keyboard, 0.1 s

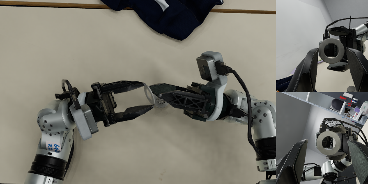R 36 530 69, -92 -36 16, -30 90 31, 52. L 6 531 63, 93 -33 17, 30 40 -87, 35. Camera 683, 0 99 13, 100 0 0

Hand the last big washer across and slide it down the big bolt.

R> a1 s1 L> x35
